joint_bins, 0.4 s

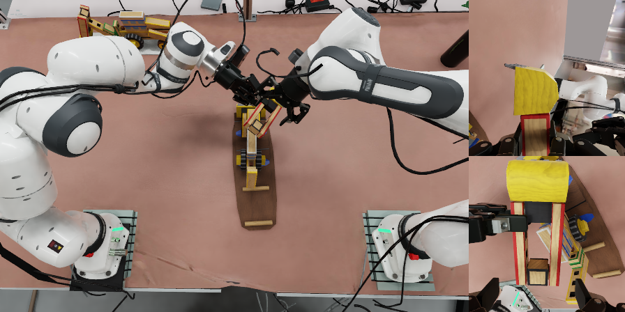R joints 25 -5 20 -127 40 129 51, 327 -52 305, -19 48 -85, -53 -78 -32, 89. L joints -30 32 -5 -100 -73 104 28, 394 -40 248, -54 -78 -32, -2 -37 93, 32. Camera -49 27 1057, 31 3 -95, 0 -100 -3

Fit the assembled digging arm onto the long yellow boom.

130 139 134 127 131 142 128 255 128 128 128 128 128 128 128 1
